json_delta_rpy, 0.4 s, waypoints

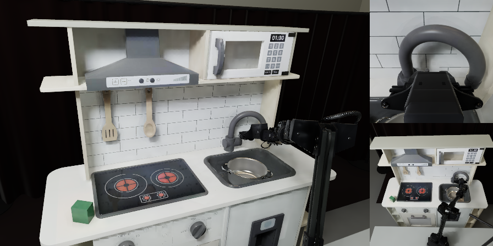R 439 -190 63, 93 -4 -37, -5 -100 -1, 25. Camera -199 339 419, 84 -40 -37, -41 -91 4

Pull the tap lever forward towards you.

{"arm": {"position": {"x": 18.4, "y": 5.2, "z": -5.6}, "rotation": {"roll": -0.3, "pitch": -0.7, "yaw": 0.8}, "grip": 0.37}}
